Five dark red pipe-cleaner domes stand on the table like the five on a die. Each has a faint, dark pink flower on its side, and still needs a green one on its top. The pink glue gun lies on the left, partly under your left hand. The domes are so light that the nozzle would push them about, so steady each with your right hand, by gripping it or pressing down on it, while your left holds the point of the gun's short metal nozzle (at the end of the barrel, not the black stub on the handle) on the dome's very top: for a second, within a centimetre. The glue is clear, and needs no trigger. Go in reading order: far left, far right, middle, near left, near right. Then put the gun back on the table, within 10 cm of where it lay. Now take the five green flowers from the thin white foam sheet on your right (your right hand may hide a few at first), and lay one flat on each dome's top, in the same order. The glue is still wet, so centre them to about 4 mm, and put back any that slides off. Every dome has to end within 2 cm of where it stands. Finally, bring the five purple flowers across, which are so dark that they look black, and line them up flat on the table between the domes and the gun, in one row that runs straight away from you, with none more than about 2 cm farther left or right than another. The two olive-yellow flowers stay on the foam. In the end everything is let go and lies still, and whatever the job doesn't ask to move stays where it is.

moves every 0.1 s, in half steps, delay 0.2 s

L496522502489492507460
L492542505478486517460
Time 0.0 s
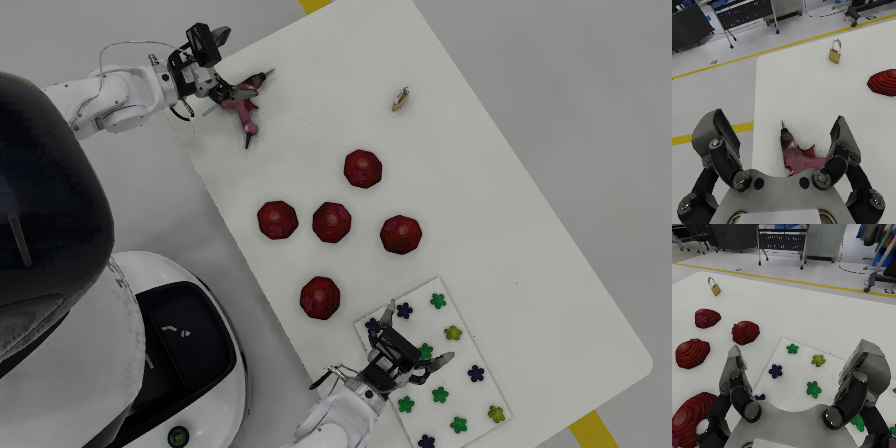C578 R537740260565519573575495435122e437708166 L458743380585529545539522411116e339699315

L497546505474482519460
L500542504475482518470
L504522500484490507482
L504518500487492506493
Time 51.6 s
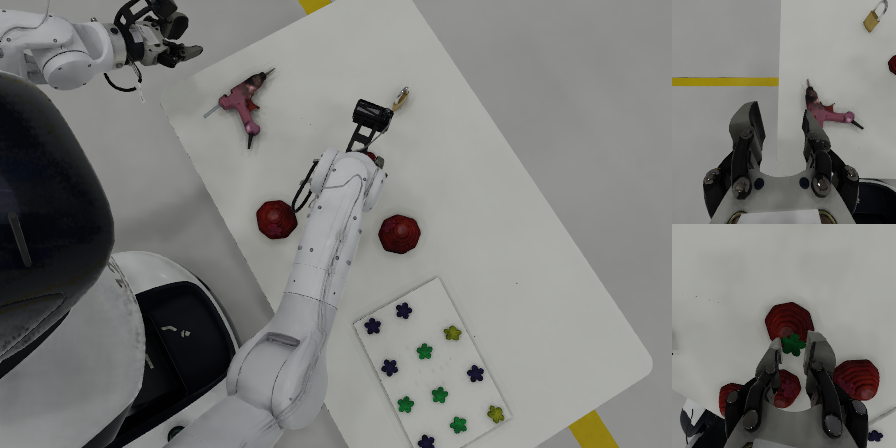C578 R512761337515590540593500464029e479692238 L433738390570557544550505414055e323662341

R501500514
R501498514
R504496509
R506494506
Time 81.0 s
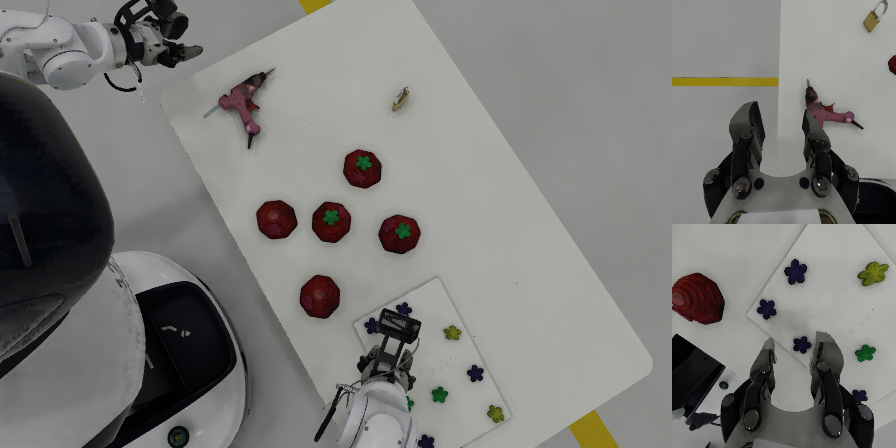C578 R525762241515590541594500466045e483678149 L433738390570557544550505414055e323662341

R524520442
R516514458
R515512464
R512510470e493496493
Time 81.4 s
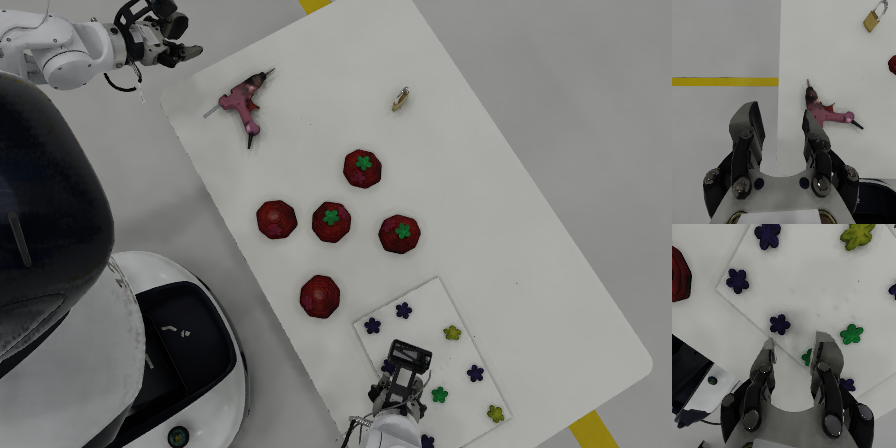C578 R528765232515590541594500467045e482673146 L433738390570557544550505414055e323662341

R512510472e494498494
R510508480
R509506482
R505506484
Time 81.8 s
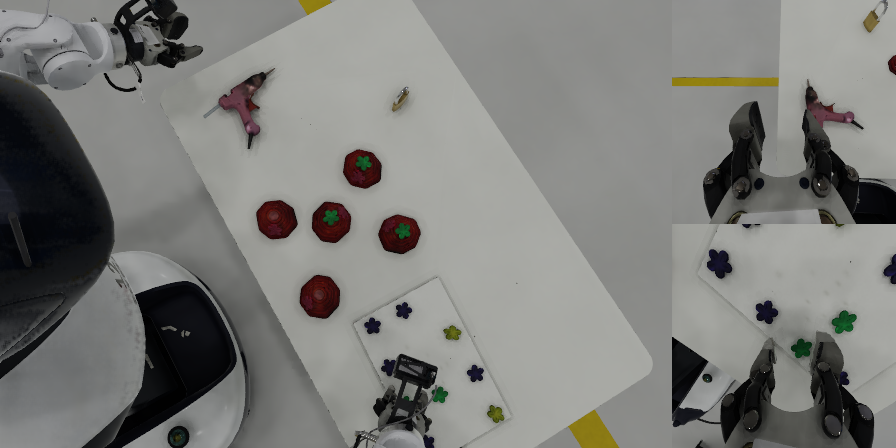C578 R531766226515590541594500467045e482672145 L433738390570557544550505414055e323662341

R505504484
R505504484
R507506485
R505504489
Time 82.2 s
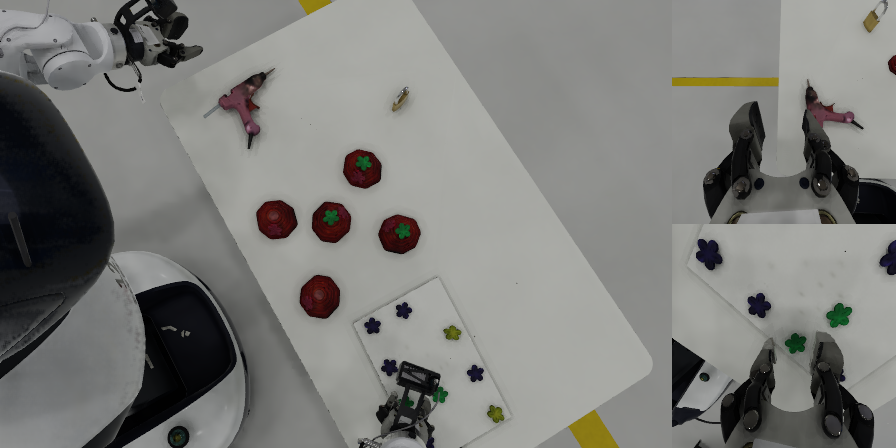C578 R532767224515590541594500467045e482671144 L433738390570557544550505414055e323662341

R501502494
hold
hold
hold
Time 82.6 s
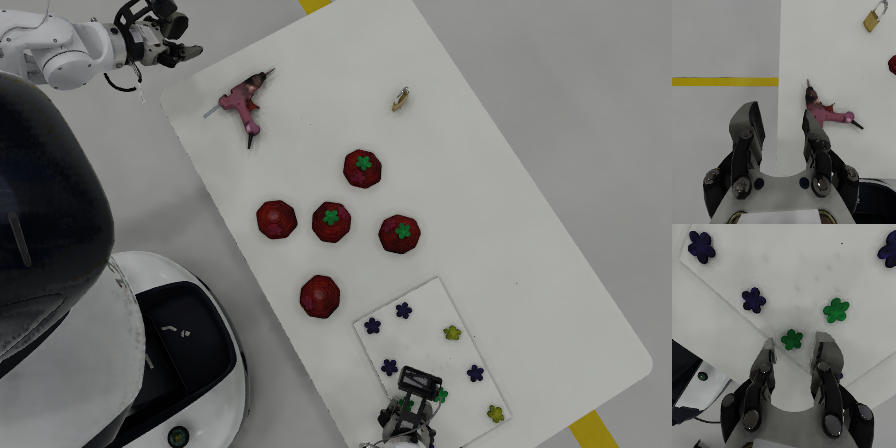C578 R532768223514590541594500467045e481671144 L433738390570557544550505414055e323662341

R500506500
R500512500498498499500
R499516502
R498512503
R499512502
R498514503
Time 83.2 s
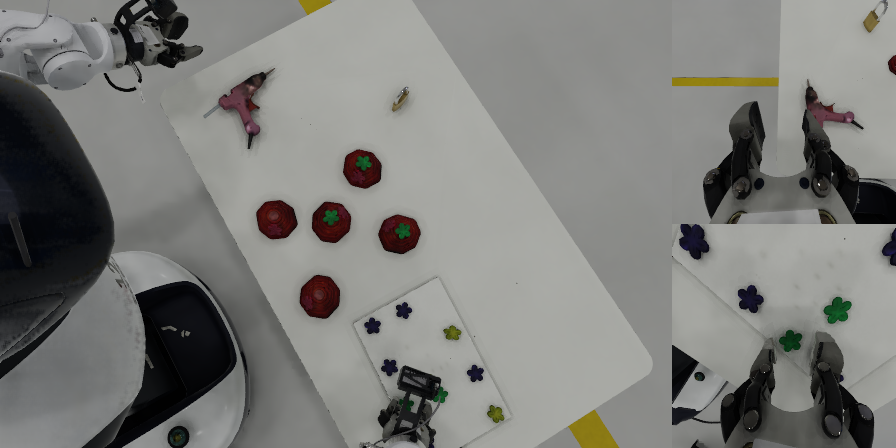C578 R532770222515590541595499467045e481672145 L433738390570557544550505414055e323662341

R498510503502500501473
R498504503502500501473
R497502501500500500482
R497502501499500502491
